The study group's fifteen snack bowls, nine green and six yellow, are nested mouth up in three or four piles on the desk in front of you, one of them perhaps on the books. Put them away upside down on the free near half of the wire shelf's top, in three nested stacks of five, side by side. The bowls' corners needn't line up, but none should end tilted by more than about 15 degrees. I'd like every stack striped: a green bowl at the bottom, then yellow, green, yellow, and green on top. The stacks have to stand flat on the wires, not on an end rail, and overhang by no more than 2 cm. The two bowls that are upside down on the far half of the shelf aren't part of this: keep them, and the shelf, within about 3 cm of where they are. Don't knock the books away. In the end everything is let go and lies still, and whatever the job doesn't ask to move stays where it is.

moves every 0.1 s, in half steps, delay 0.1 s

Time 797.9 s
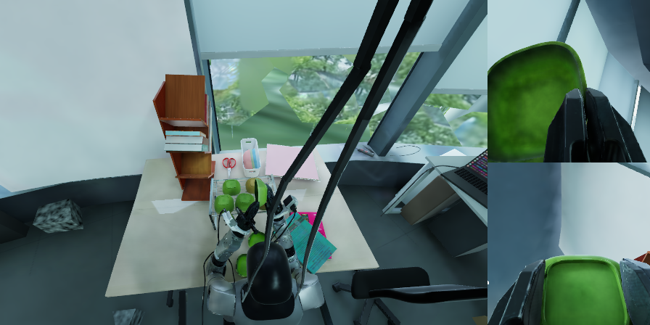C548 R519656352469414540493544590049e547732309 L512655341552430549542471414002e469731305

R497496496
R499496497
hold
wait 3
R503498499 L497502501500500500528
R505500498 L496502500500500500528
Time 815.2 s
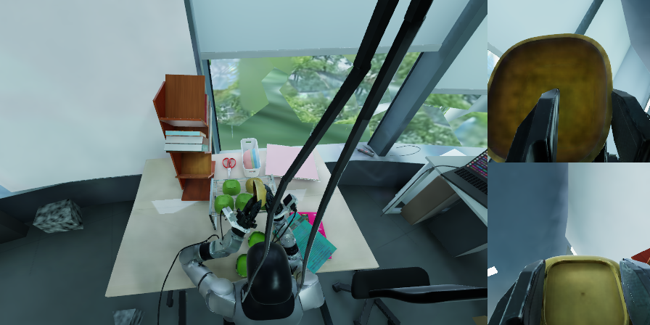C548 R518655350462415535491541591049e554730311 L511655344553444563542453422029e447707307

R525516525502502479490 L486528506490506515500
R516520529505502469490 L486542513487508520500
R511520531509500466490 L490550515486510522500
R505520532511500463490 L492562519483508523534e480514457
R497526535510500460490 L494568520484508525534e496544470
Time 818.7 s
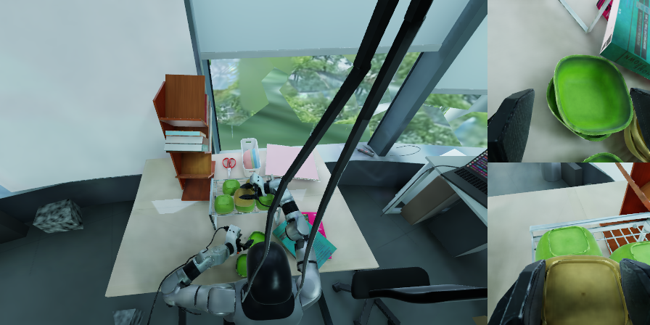C548 R492699374405532505506502600049e548688328 L504737342562553558578466448063e438711285

R507510513504504493490 L503504495494500506500
R509504512502506496490 L505498496
R509498512 L504494497
R509494509 L502492501
R508494511 L504490500
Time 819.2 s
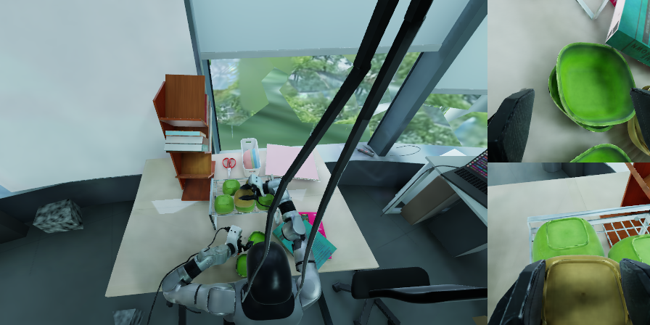C548 R492701374407535505506501600049e545687328 L504739341559558556580467449063e438711286

R507494508 L504490502
R505496507 L502492501
R503496504 L501494503
hold
hold
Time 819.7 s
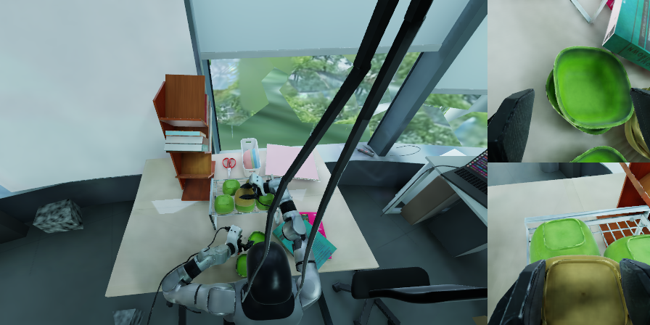C548 R493700375407535507507499600049e545687328 L504738341560556557579467449063e438711286

hold
hold
R502518501 L506520514500496500467
R500532500 L512538529500490500467
R498532499 L512554536500484500479
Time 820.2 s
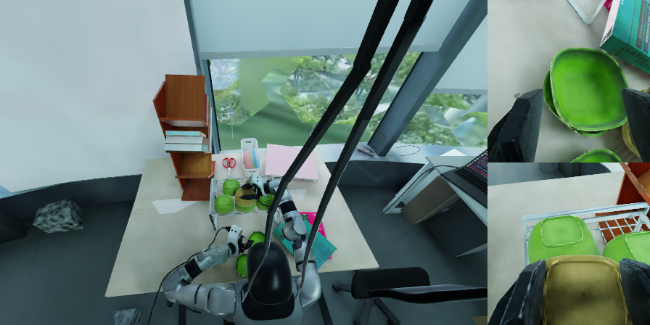C548 R493702375407535508508500600049e546688328 L505739342561555557579465449042e439713287

R495524497 L508556536501482503500
R495520497 L506550531501484503500
R496520498 L505546525501484503500
R496514498 L504536518501488503500
R496510498 L504530514501492503500
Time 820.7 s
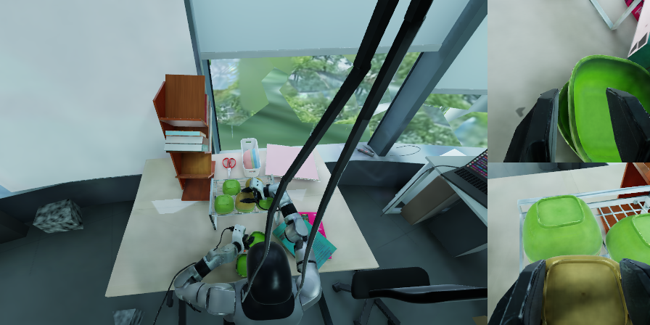C548 R493709375407535508508500600049e548693328 L508749349554555564584465459030e445723290

R496506498502498501522 L501518507501496503470
R496502498502498501522 L501510503499500502470
R498502499500498500519 L501504498500500500484
L502504496
L502504496
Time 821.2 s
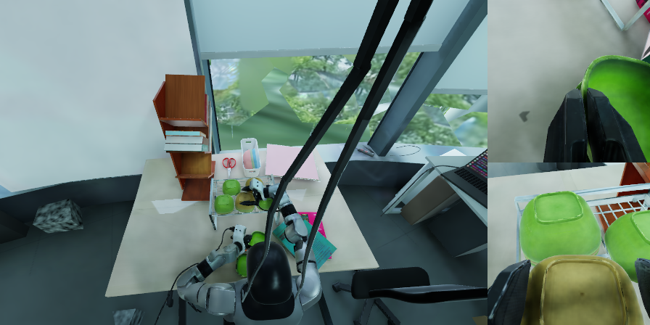C548 R493710376406535508508500600069e548694328 L508751350552555565585465461002e446725290

R498496499 L502504496
R498496499 L502504496
R498478499 L502474496
R498460499 L502442496
R504456497498500508500 L502422496501504494499
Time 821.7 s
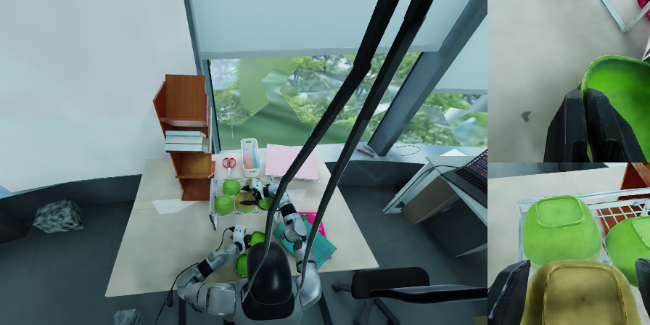C548 R493706375406534507507499600069e548693328 L508748350551556566586467461002e446723290

R508464498495498518500 L503418499504506484499
R512458491494494533500 L499426497507510474499
R515456490493494542500 L500424500512512465499
R522446485495492547500 L499428502514512462499e488498471
R521442477494490549500 L498426504515512460499e494504474
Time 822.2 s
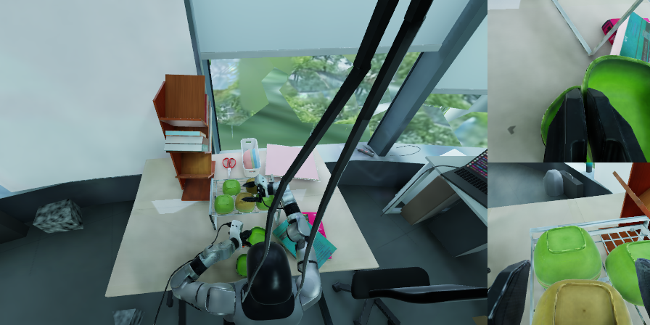C548 R496698374401515504504504600069e552693328 L508733349564543564576455454002e442719289

R528438474492492548500 L494428506515512460499
R531438471490492549500 L489432508514510462499
R533436468488492548500 L488434509514510462499
R534436466488494548500 L488432509514510462499
R540438465487496545500 L489432512514508462499
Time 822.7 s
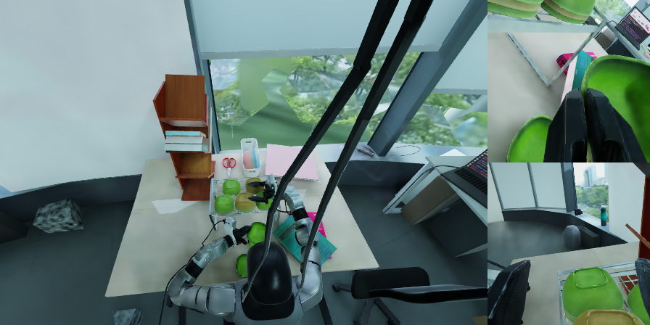C548 R503687368402482499497511599069e561702326 L508720350579518559557441442002e442720286

R541440463487496545500 L490430515512508461499e513520505
R541442461487498545500 L490428515512508461499e518524512
R542446459485500544500 L490428515512510461499
R543448457485502544500 L491426516512510461499
R542450457484502542500 L494424520512510461499
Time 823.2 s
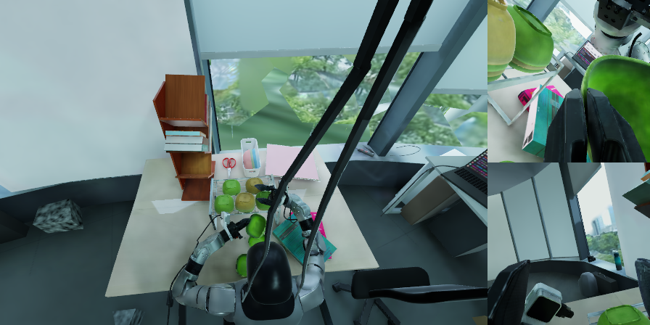C548 R511678361411454503492522597069e569712320 L507706352584490554534434434002e445724288

R541456458484506542500 L496422520512508461499
R539462457483506541500 L496422520512508461499e538522539
R538466459484510539500 L498420521513508459499e545524543
R537468461484512539500 L498420521512508461499
R534474466485516537500e475562453 L499424522513506464499
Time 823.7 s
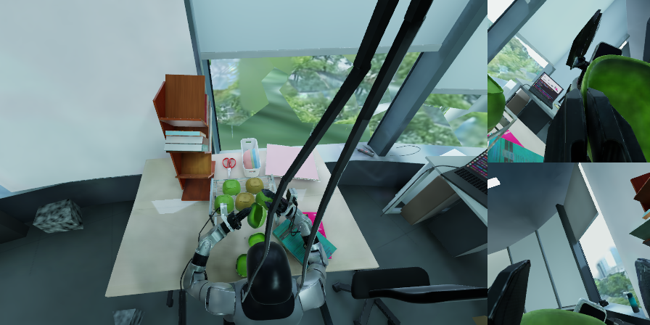C548 R517672353426435514490532594069e571723312 L508691356581464546512433427002e452727295

R531480467483516536500e465560452 L502424522511508463499
R529486472482520533500 L505422521512508461499e562508549
R524492477484522530500 L508428518513508464499e567506548
R516494483489516521500 L504452514509504475499
R508500489491514518500 L503462511508502481499
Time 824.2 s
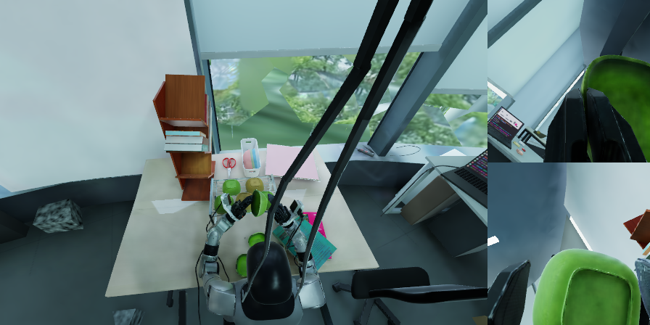C548 R524668347450419532491542590069e563735302 L510674361569438538490440421002e464729305

R504504493490512515500 L508462507509504480499
R505506496487514516500 L509458505511506479499e548496526
R503506495490512510500 L509468505508506486499e543496521
R499506497491510509500 L508474502507504488499
R498504499493508508500 L507478499506504489499
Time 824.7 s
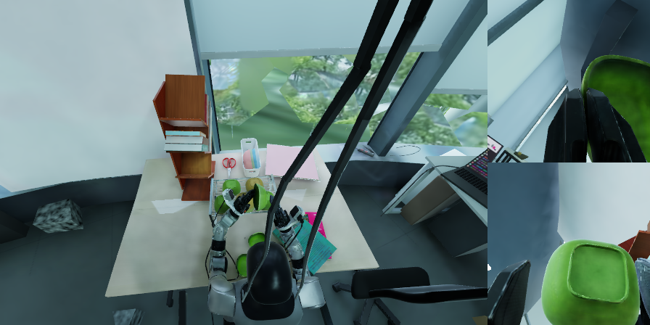C548 R525667346462417541493546588069e557738298 L510668362561428534481445419002e472728309

R498506499493508508500 L511476497508504489499
R500506500492508507500 L511474497508504489499
R499508502492508507500 L513476498507504488499
R497506501492506507500 L514478496506506489499e533494511
R497508501494504503500 L512482495506506494499e527494508
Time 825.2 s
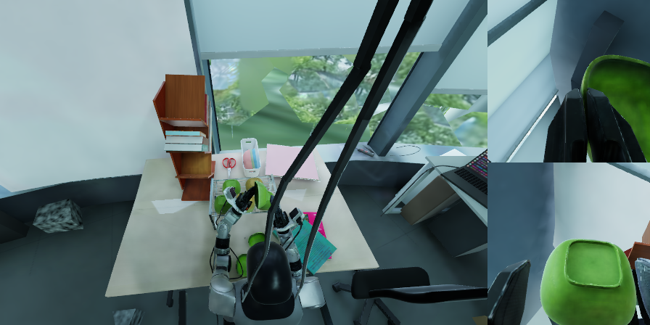C548 R525666346470416545495549587069e553739296 L511664363555422531475450417002e476728311

R496508498 L508488493505504498499
R497510501 L507492495
R497510501 L511490492
R497510501 L511490492
R497510501 L510490490
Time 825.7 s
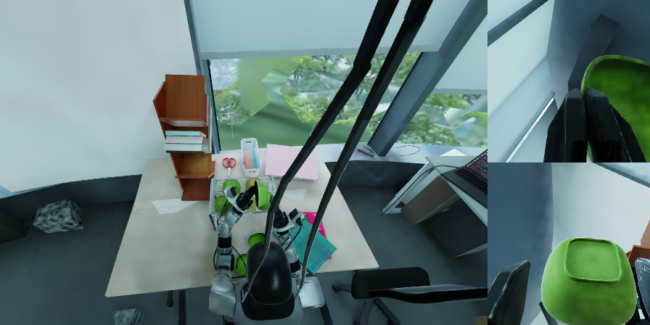C548 R525667346471416546495550587069e552739296 L511664363554422530474451417002e478728311

R497506501 L509494491
L506496494
L503494495
L502496496
hold
